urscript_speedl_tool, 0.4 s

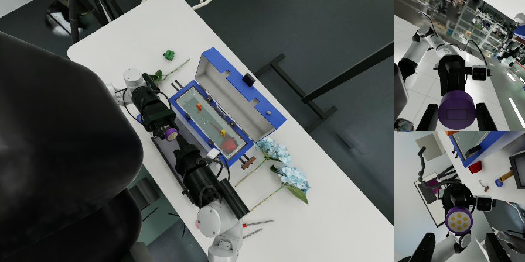R -60 579 78, -50 37 78, -19 84 -51, 61. L -94 599 131, 58 -19 -79, 77 45 45, 45. Camera 894, 0 98 22, 100 0 0

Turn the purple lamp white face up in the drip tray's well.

speedl(in_tool([0.001, -0.004, 0.054, -0.03, -0.01, -0.01]), a=5) # right
rq_move(74) # right
speedl(in_tool([0.000, 0.000, 0.000, 0.00, 0.00, 0.00]), a=5) # left
rq_move(155) # left
